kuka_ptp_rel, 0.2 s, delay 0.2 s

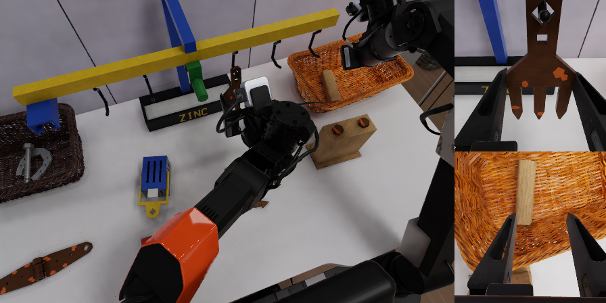R joints -5 116 -115 56 -10 2, 449 -397 159, 48 -23 -84, -20 -97 14, 44. L joints -60 138 -121 -2 58 -14, 427 -94 191, 98 0 -21, 0 -100 -1, 56. Camera 89 50 655, 43 -16 -89, -34 -94 0

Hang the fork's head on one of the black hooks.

R: GRIP(44.8)
L: PTP_REL {A1 0.01, A2 -0.05, A3 0.50, A4 -0.34, A5 -0.02, A6 -0.09}
L: GRIP(67.9)
